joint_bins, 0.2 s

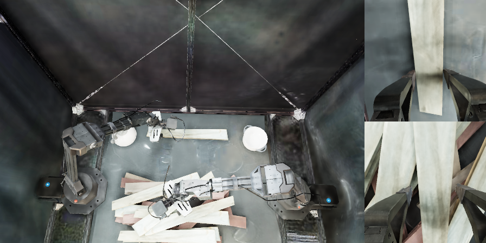R joints 3 28 -9 9 59 -38, -57 52 88, -16 21 -96, 80 61 0, 62. L joints 45 22 17 -11 39 53, 297 134 19, 6 -25 -97, -100 0 -6, 40. Camera -190 11 1251, 41 1 -91, 3 -100 0

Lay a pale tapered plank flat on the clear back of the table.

128 128 128 128 128 128 253 128 128 127 128 129 128 113
